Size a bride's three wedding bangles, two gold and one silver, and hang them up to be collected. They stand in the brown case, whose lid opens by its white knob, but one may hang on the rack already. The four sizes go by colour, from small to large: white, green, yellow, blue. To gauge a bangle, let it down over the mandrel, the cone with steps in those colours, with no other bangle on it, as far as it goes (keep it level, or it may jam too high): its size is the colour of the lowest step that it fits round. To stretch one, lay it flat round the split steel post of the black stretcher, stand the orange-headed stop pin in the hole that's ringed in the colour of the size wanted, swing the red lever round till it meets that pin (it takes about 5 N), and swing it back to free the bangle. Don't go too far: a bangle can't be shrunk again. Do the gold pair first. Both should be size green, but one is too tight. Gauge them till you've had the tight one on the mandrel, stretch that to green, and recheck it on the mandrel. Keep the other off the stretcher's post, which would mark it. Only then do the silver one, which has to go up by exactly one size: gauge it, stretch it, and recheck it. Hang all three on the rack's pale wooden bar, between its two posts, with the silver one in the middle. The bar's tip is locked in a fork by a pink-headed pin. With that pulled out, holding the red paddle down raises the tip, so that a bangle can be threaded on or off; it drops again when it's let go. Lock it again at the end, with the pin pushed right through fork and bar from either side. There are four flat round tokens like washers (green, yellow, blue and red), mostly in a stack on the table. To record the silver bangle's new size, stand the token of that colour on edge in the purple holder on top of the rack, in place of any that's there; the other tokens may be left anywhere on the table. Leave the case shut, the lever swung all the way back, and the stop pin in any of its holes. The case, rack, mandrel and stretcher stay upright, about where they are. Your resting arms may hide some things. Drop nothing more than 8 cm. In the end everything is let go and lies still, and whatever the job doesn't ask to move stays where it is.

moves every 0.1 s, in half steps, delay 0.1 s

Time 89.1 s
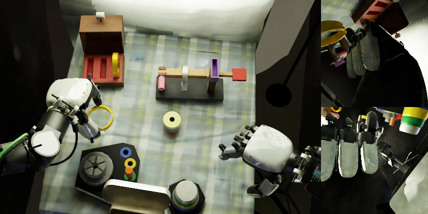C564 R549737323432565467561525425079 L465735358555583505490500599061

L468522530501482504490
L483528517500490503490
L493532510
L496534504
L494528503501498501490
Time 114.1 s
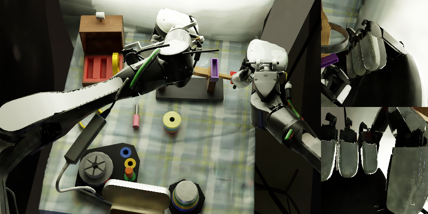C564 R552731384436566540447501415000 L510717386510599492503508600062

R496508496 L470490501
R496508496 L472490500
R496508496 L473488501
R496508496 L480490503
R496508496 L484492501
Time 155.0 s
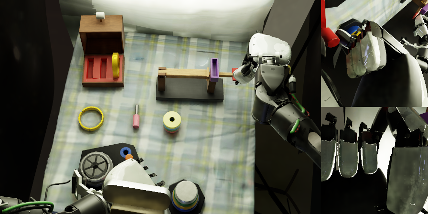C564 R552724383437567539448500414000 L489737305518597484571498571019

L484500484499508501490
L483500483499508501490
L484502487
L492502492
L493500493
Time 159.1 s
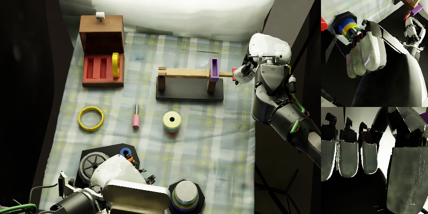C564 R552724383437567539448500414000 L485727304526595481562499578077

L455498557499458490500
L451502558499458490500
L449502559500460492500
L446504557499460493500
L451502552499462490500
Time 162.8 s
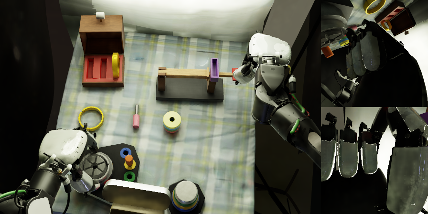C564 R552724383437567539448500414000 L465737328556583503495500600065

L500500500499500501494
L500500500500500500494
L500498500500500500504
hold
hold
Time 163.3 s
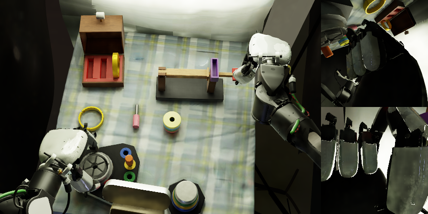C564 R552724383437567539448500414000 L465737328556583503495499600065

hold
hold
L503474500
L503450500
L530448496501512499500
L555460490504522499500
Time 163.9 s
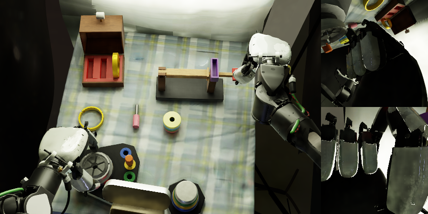C564 R552724383437567539448500414000 L466733327555584501497501600065

L559476486501520496500
L568484477499522496500
L574488477497526497500
L578486476500526494500
L581486476500524494500
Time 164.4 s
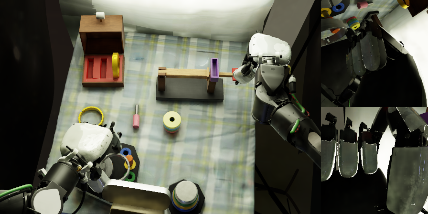C564 R552724383437567539448500414000 L479728324553584492515499599065

L579490474499524496500
L582488474499526493500
L581488476499526496500
L581488476499526496500
L581486476499526496500
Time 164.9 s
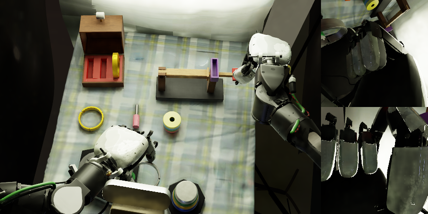C564 R552724383437567539448500414000 L496725319552583481534500594064

L574490477500526497500
L565492480500522497500
L554494483499520499500
L544494484499516499500
L531496491499510499500
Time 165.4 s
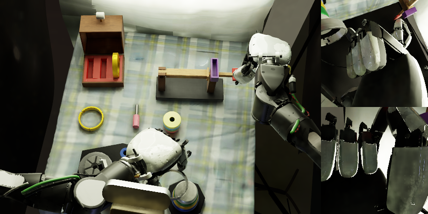C564 R552724383437567539448500414000 L510724315548583472551500586064

L523504491500508500500
L518510493500508500500
L516512493500508500500
L514512494500506500500
L513512496500506500500
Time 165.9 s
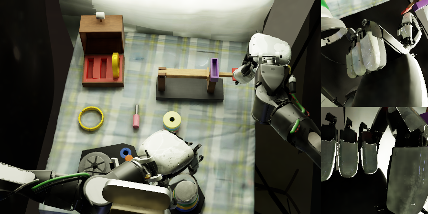C564 R552724383437567539448500414000 L515724313546583469556499583064

L513512493499506501500
L511512494499506501500
L507508496
L503504497
hold
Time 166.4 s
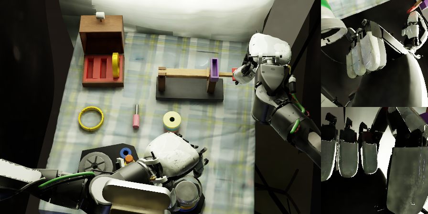C564 R552724383437567539448500414000 L517727313545583467559500580064

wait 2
L500506500497500497500
L500508503496500496500
L497510503
L497508503
L497508503
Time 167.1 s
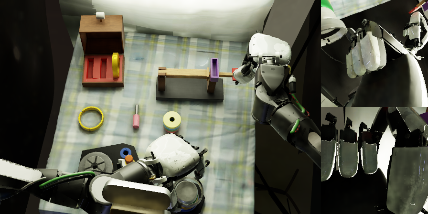C564 R552724383437567539448500414000 L518728312546581465560500580064

L499510501
L499514501
L499516501
L499522499
L500526500
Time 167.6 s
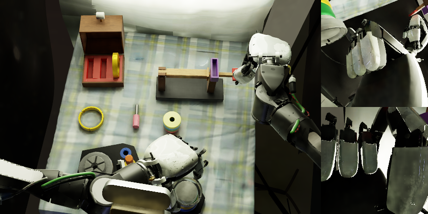C564 R552724383437567539448500414000 L517730313546582465560500580064

L499530499
L500530500
L499530499
L500526500
L500520500
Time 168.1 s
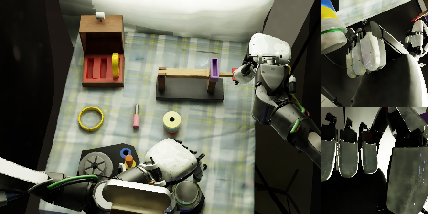C564 R552724383437567539448500414000 L517737313546582465560500580064

L499512501
L499512499
L500514500
L500516500
L500514500
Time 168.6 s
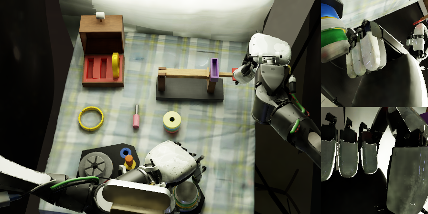C564 R552724383437567539448500414000 L517740313546582465560500580064

L500510500
L500504500
hold
hold
hold
L501500499500500500522
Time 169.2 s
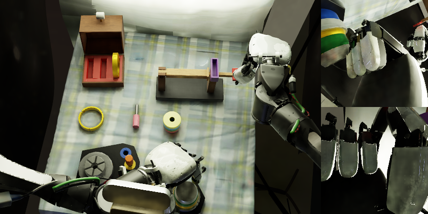C564 R552724383437567539448500414000 L517741313546582465560500580064

L501500499500500500522
L501500499500500500514
L500500500500500500509
L497500500500500500507
L499500501500498500505
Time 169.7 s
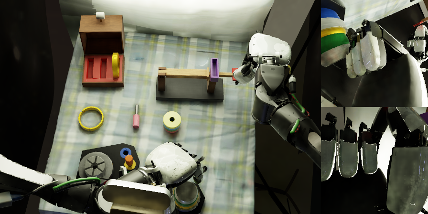C564 R552724383437567539448500414000 L518741313546582465560500580075

L499500501500498500505
hold
hold
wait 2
L500472500
L500442500
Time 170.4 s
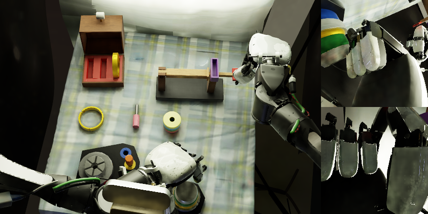C564 R552724383437567539448500414000 L517741313546582465559501581077

L493420513506498503500
L482416527510494507500
L466440542511486511500
L455464554514480514500
L456484547511482514500
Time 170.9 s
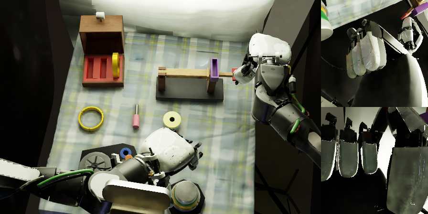C564 R552724383437567539448500414000 L513727317540587472555501583077

L455488548510482516500
L451490552510482518500
L452490554510482518500
L451492555507482518500
L448494558507480518500
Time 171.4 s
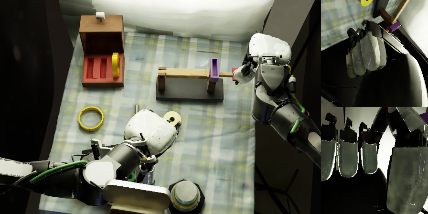C564 R552724383437567539448500414000 L501726328528595484543502590077

L446494562507480518500
L443498559509480520500
L443500557509480520500
L443504554506480520500
L445508552506480520500
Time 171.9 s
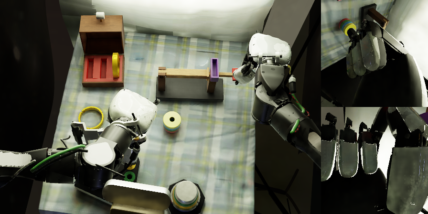C564 R552724383437567539448500414000 L487726342512599493529503596077

L443512554507480521500
L449514545506482520500
L451520544504482521500
L449522545504482524500
L458520540504484521500
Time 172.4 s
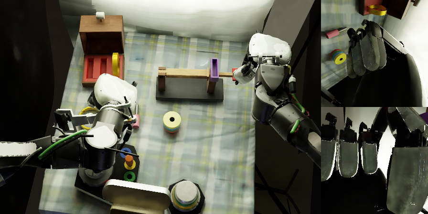C564 R552724383437567539448500414000 L473729353495600498513502599077

L462522535504484521500
L466524531503486520500
L469524525501488518500
L477516520501490516500
L486518514501494510500
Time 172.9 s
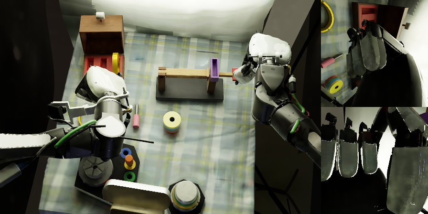C564 R552724383437567539448500414000 L464733361478598499500501600077

L493520510501496507500
L494520506499496507500
L494516506500496506500
L496514504
L496514504499498504500
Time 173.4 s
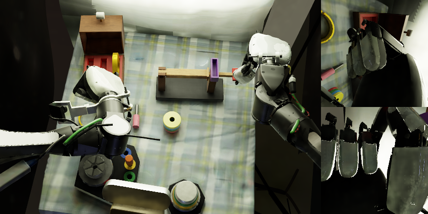C564 R552724383437567539448500414000 L461737363472596499496500600077

L494514506500498506500
L497512506
L499508501
hold
hold
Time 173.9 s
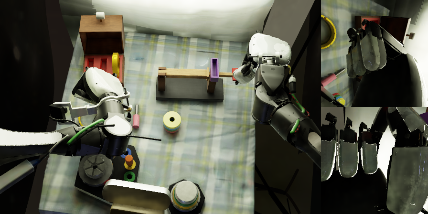C564 R552724383437567539448500414000 L460740364470595499495500600077

hold
L501514499499498501496
L500524497
L500524497
L500520497
L500516500
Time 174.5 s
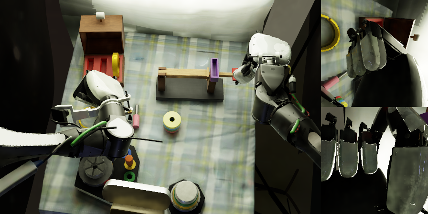C564 R552724383437567539448500414000 L460743364469595498494500600077

L500516500
L500516500
L501516501
L503514500
L503508500
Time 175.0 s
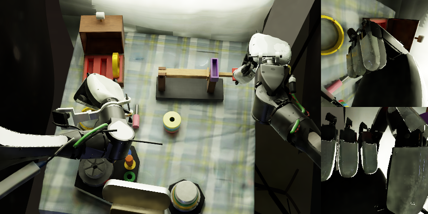C564 R552724383437567539448500414000 L459747364469595498494500600077

hold
hold
hold
L500500500500500500474
L500500500500500500474
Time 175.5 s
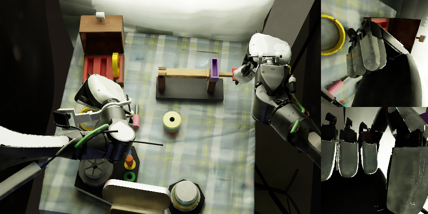C564 R552724383437567539448500414000 L460748364469595498494500600073

L500500500500500500483
L500500500500500500493
L500500500500500500493
L500500500500500500493
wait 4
L500474500
L500446500
L516438513500500483490
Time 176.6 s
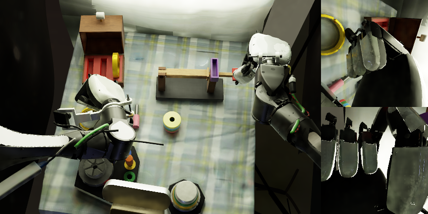C564 R552724383437567539448500414000 L460746363468595497495502600060

L523444528499498470490
L527450535497498463490
L530450538499498462490
L533452541499498462490
L534454542500498463490
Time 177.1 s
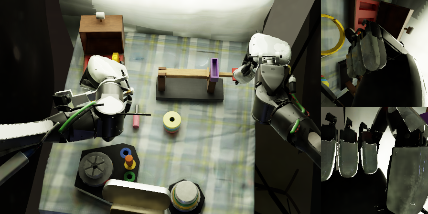C564 R552724383437567539448500414000 L469734369494600494496506600060

L537454542499498462490
L537454542499498462490
L535452544499498462490
L534452542499500462490
L534454540499500462490
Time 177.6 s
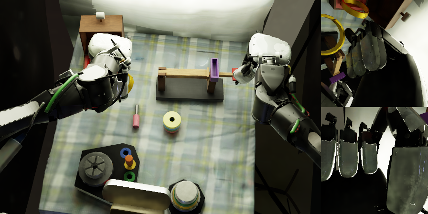C564 R552724383437567539448500414000 L480725377527596491499510599060

L534456537497498463490
L535458535496498462490
L538460535499500462490
L533472524500500475490
L523484514500500489490
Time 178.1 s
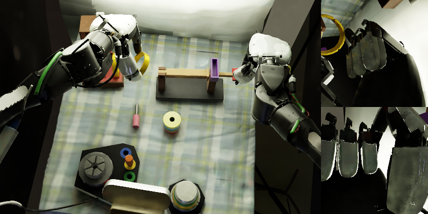C564 R552724383437567539448500414000 L489715385555582488503513599060

L523492506499500493504
L523492503500500494500
L521492501500500494500
L518494501
L517494503500500497500
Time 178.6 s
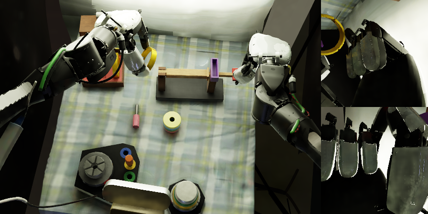C564 R552724383437567539448500414000 L494714386560579488502514599060

L514494503501500496500
L510494501
hold
hold
hold
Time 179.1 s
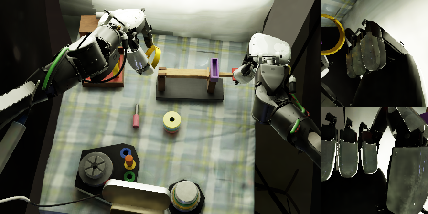C564 R552724383437567539448500414000 L496713386561578488503513599060

R500510500 L500500500
R501520499499500501500
R501526499 L501500499499502501500
R500528497
R499528499
R497528500
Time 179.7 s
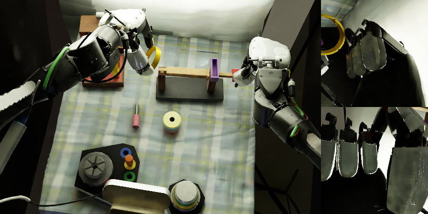C564 R553728383436566539448500415000 L496713386561578488503513599060

R497524500
R497520500
R497512500
R499508499
R496506499 L517508500
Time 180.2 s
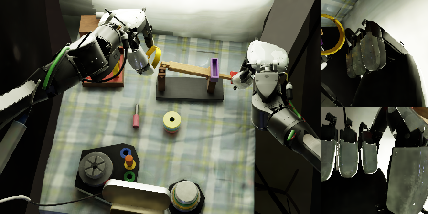C564 R553731383436566539448500415000 L496713386561578487503513599060

R496506499 L534516497
R496506499 L548520494
R496506499 L552522493
R496506499 L554520494
R496506499 L551520497
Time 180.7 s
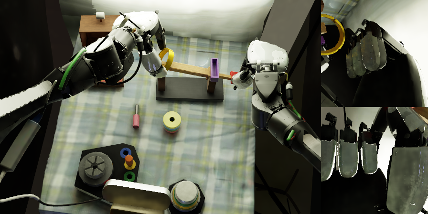C564 R553731383436566539448500415000 L505716386562578488503513599060

R496506499 L549524496
R497506497 L549526496
R497504497 L548528494
R497504497 L548526494
R496506496 L548526494
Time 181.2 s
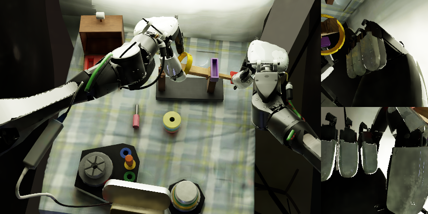C564 R553731383436566540448500415000 L516721386562578488503513599060

R497504497 L548526494
R497504497 L533518496
R497494497 L514518497
R497486497 L503518500
R501480499 L497522500
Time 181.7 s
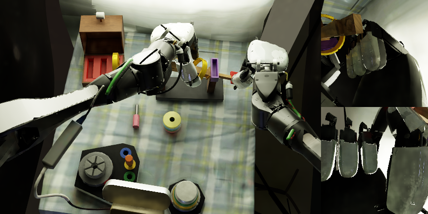C564 R553731383436567539448500415000 L524725385561578487504513599060

R503476500 L496522501
R504474501 L497520500
R506474503 L500520497
R507472504 L501518496
R510472504 L500514497
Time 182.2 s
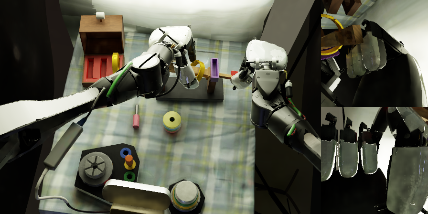C564 R552730382436568537449499414000 L523729386561578488503513599060

R510474504 L500510500
R508474503 L500508500
R508472503 L500508500
R510476504 L499506499
R510482504 L499504499
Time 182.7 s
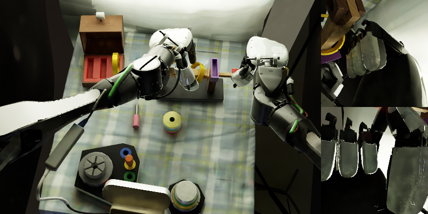C564 R551726382436568536449498414000 L523731386561578487503513599060

R511486503
R511488503
R511488503
R510488504
R508490503
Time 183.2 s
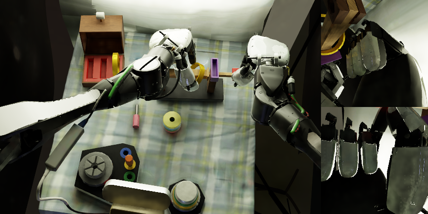C564 R552725382436567537449499414000 L523731386561578487503513599060

R504494501
hold
hold
hold
L500500500500500500522
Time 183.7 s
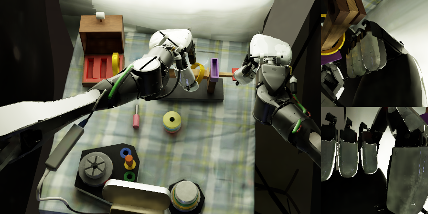C564 R553725382436567538448499414000 L523731386561578487503513599060

L500500500500500500522
L500500500500500500514
L500500500500500500509
L500500500500500500507
L500500500500500500506
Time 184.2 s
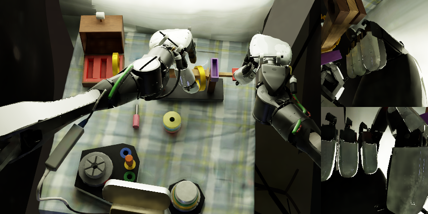C564 R553725382436567538448499414000 L523731386561578487503513599070

L500500500500500500505
hold
hold
hold
L499474504
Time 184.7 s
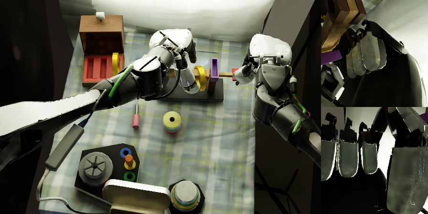C564 R553725382436567538448499414000 L523731386561578487503513599071

L499448507
L499422501503502497500
L494412494504504496500
L490446465506510494500
L490478439507516493500
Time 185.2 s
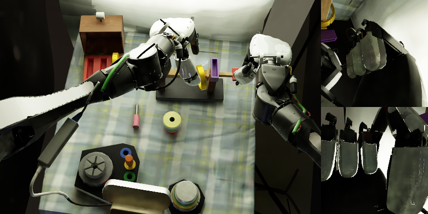C564 R553725382436567538448499414000 L523718384561578487507511599071

L487502422504520496500
L487508419503520500500
L487508422503518500500
L490508422501516499500
L490512422503516500500
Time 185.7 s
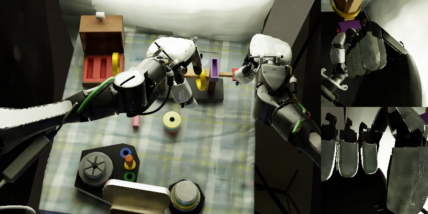C564 R553725382436567538448499414000 L522717367561577480522507597071

L490512422503514500500
L490512422501514499500
L487510422501516499500
L484510422503516500500
L486508424503514500500
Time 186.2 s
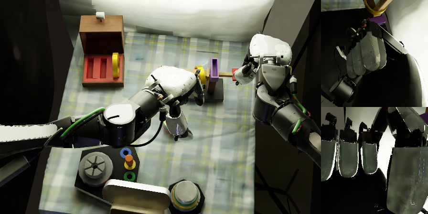C564 R553725382436567538448499414000 L521719349560576475535504594071

L489510421501516499500
L489510421501516499500
L487510422500516500500
L487510422500516500500
L489510429503516500500
